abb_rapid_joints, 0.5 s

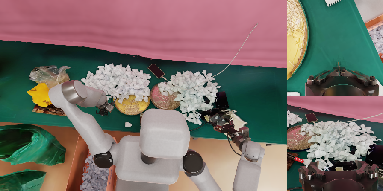R joints -132 52 110 122 50 -33 -53, 300 -448 181, 75 31 -58, 39 -92 1, 88. L joints 93 65 -22 -121 -41 -6 25, 326 319 24, 0 0 -100, -90 44 0, 1. Camera -116 31 1236, 46 2 -89, 8 -100 2
T_ROB_R: MoveAbsJ [-132.1,51.8,110.3,122.1,49.9,-33.2,-52.5], vmax, fine, tool0;
T_ROB_R: g_MoveTo 87.8;
T_ROB_L: MoveAbsJ [93.1,64.8,-21.5,-121.4,-40.7,-5.8,24.7], vmax, fine, tool0;
T_ROB_L: g_MoveTo 0.7;

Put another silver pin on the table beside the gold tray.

T_ROB_L: MoveAbsJ [94.5,64.5,-21.7,-121.2,-40.3,-5.2,23.7], vmax, fine, tool0;
T_ROB_L: g_MoveTo 0.2;
